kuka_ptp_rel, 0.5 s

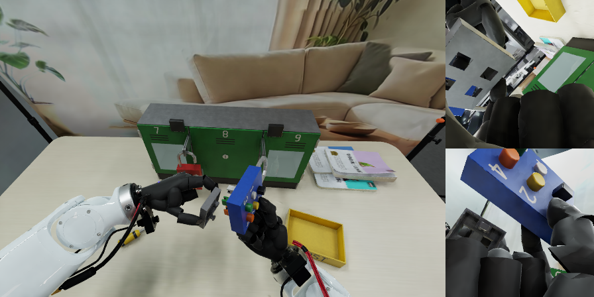R joints -92 -52 46 -98 101 -12 36, 366 -67 276, 41 3 91, -41 -89 21, 21, tips -3 -137 189, -3 -165 188, -20 -127 109, -5 -129 101, 11 -124 92. L joints 77 -49 -56 -96 2 -33 -19, 370 27 225, -49 -86 -13, 87 -47 -12, 54, tips -38 100 193, -36 166 190, -34 122 110, -15 126 105, -3 128 97. Camera 161 -12 613, 71 1 -70, 0 -100 -1

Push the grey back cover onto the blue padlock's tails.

R: GRIP(0.0)
L: PTP_REL {A1 3.60, A2 -1.65, A3 -1.16, A4 -2.16, A5 -14.47, A6 2.54, A7 0.42}
L: GRIP(10.9)
